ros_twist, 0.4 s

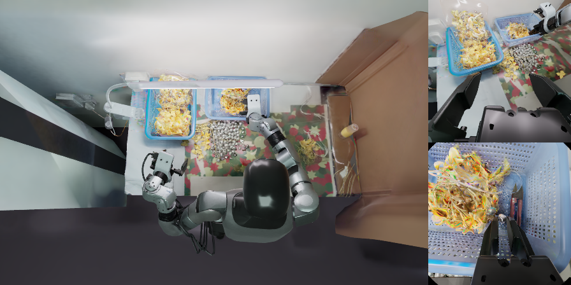R 407 10 34, 61 8 -79, 12 -99 -1, 12. L 154 286 178, 76 -28 -58, -32 -95 4, 82. Camera 2 133 1129, 22 2 -98, 8 -100 0

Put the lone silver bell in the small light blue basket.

right_twist: {linear: {x: 0.000, y: 0.002, z: -0.001}, angular: {x: 0.01, y: 0.02, z: 0.01}}
right_gripper: {position: 0.024}
left_twist: {linear: {x: 0.000, y: 0.000, z: 0.000}, angular: {x: 0.00, y: 0.00, z: 0.00}}
left_gripper: {position: 0.082}
